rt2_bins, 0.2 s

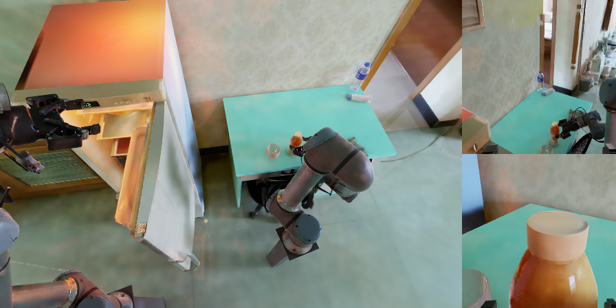R 475 -668 106, 83 30 -46, 34 -94 1, 88. L 314 129 876, 28 -84 -47, -95 -32 0, 87. Camera -138 -43 1331, 47 -17 -86, -35 -94 0

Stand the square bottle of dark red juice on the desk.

0 122 126 152 128 128 128 0 128 128 128 128 128 128 1
